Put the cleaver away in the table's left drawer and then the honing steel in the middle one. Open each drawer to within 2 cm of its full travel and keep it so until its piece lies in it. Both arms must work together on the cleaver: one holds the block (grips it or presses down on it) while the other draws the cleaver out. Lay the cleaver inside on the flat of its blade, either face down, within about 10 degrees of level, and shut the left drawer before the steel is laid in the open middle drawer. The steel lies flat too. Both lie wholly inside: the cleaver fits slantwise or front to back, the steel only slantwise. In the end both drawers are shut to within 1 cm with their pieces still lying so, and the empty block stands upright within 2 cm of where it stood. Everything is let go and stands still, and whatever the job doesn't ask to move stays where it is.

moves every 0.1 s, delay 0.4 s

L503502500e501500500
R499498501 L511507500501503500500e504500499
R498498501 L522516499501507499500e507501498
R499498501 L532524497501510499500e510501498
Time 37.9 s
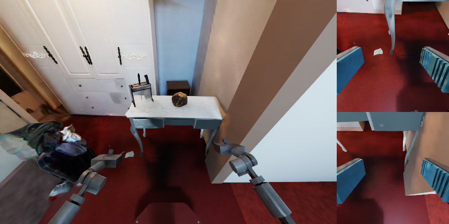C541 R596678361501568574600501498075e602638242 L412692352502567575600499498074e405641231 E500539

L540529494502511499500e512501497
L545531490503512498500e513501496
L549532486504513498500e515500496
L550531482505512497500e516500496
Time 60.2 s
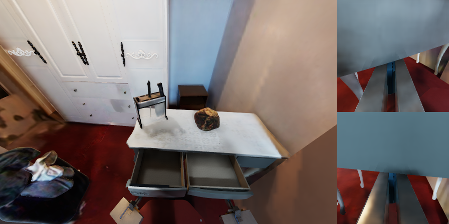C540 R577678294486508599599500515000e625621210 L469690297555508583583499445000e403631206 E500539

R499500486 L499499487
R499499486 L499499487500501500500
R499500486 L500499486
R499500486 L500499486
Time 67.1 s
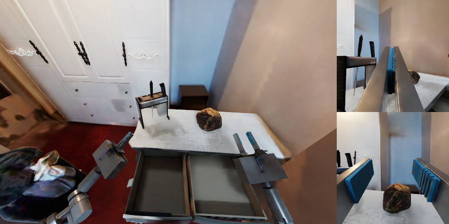C539 R574594323488465593599499513052e637610219 L453599328563455563571500430000e370628225 E500539

B503517503
B502517503
B502517502
B502517502
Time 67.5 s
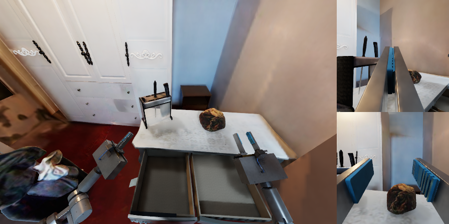C539 R581593329487465593599499514052e645610225 L460599332562455564572500430000e378628228 E500539

B502518503
B503518503
B503518503
B503517503
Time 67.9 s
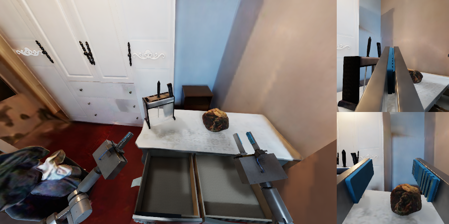C539 R575589328488465593599499513052e638605224 L454594333563455563571500430000e371623230 E500539

B502517503
B502517502
B502517503
B502517503
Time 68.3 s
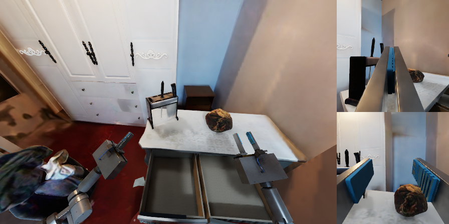C539 R577593328487465593599499514052e642610225 L456599331562455564572500431000e374627227 E500539

B502517503
B502518503
B503518502
B503518502
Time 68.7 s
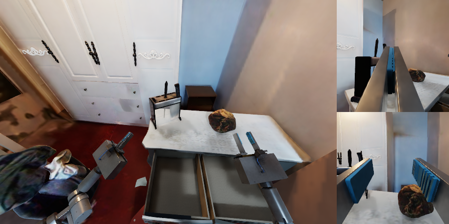C539 R580592331487465593599499514052e644609228 L458597335562455564572500430000e377626231 E500539

B503517503
B502517503
B502517503
B502517503
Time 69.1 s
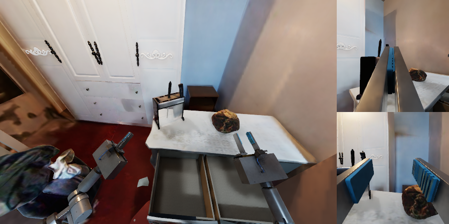C539 R574591324487465593599499513052e638608220 L452596327562455564572500430000e370625224 E500539

B502517503
B502517503
B502518503
B502518502
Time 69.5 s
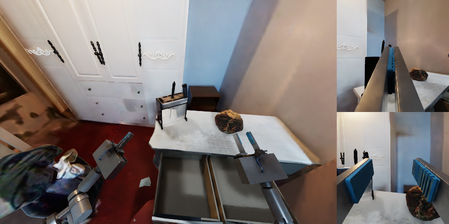C539 R575589322488465593599499513052e638606218 L454594326563455564571500430000e371623223 E500539

B502518502
B502517503
B502512502
B501507501
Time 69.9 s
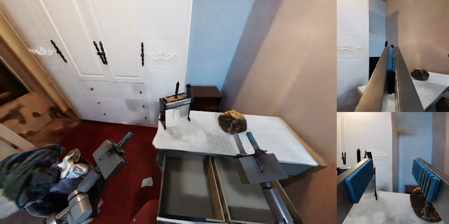C539 R580591327487465593599499513052e644608223 L458596330562455564572500430000e376625227 E500539

hold
hold
hold
hold
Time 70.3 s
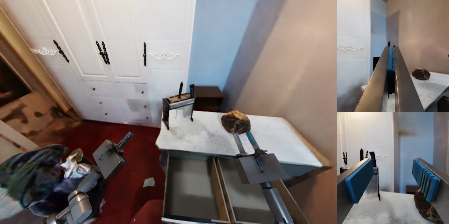C539 R580592329487465593599499514052e644609225 L459597332562455564572500430000e377626228 E500539

L502501503e501501504
L507503513498501501500e504503512
L514504527496501503500e508505523
L521505538495501505500e512505534
L527503546493502506500e515503544
L531500553492502507500e518499552
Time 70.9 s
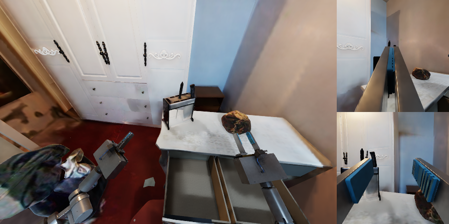C539 R581592329487465593599499514052e645609225 L460598334563457565571499430000e379627232 E500539

L534495556491502508500e520494557
L536489555491502508500e522487560
L535484552491502509500e523481560
L533480548491501509500e522474558
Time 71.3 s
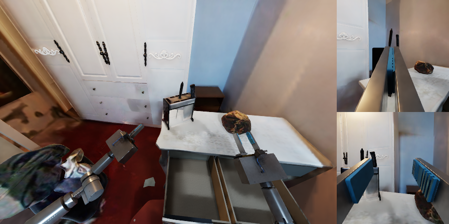C539 R581592328487465593599499514052e645609225 L472601354568470567570498429000e385627249 E500539

L530476542492500509500e521469554
L526474535495499511500e520466547
L522474528495499509500e518467539
L516477521496498508500e515470531
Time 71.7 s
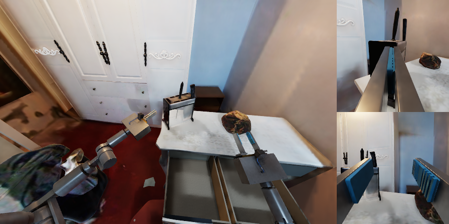C539 R581592328487465593599499514052e645609225 L485597375572488569569495427000e393621271 E500539

L511481513497498506500e511477521
L506488507499499503500e506486512
L502495503e502495504
hold
